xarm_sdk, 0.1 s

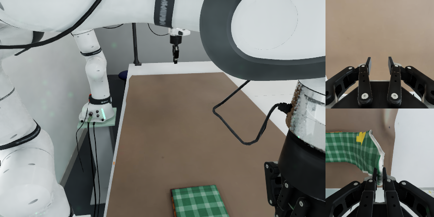R 473 -658 306, -1 -4 -100, 2 -100 4, 12. L 478 516 201, 0 0 -100, -3 -100 0, 41. Camera 297 -800 595, 7 87 -49, 100 -8 0
right.set_servo_cartesian([472.5, -657.6, 305.6, 177.9, 0.8, 1.3])
right.set_gripper_position(114)
left.set_servo_cartesian([478.5, 516.4, 201.1, 179.9, 0.0, -1.5])
left.set_gripper_position(395)

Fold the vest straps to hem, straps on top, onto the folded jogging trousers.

right.set_servo_cartesian([475.3, -661.9, 293.8, 179.9, 0.2, 0.7])
right.set_gripper_position(2)
left.set_servo_cartesian([478.2, 516.4, 201.1, 180.0, 0.0, -1.4])
left.set_gripper_position(390)
